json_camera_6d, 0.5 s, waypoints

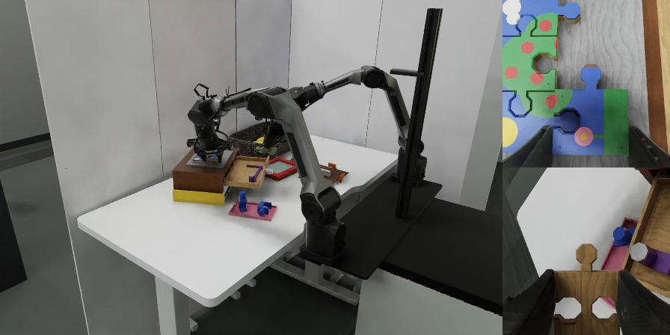R 45 -63 1321, -49 78 -40, -22 33 92, 39. L -127 -33 1374, 9 58 81, 98 8 -16, 45. Camera 636, 1 -92 -38
{"right": {"position": [0.045, -0.063, 1.321], "rotation": [-0.846, -0.533, -0.007, -0.219, 0.334, 0.917], "gripper": 0.039}, "left": {"position": [-0.127, -0.033, 1.374], "rotation": [0.155, -0.809, 0.568, 0.984, 0.076, -0.161], "gripper": 0.045}}

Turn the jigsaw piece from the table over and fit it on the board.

{"right": {"position": [0.013, -0.123, 1.302], "rotation": [-0.817, -0.434, 0.379, 0.018, 0.638, 0.770], "gripper": 0.032}, "left": {"position": [-0.127, -0.033, 1.374], "rotation": [0.149, -0.808, 0.571, 0.986, 0.075, -0.152], "gripper": 0.037}}
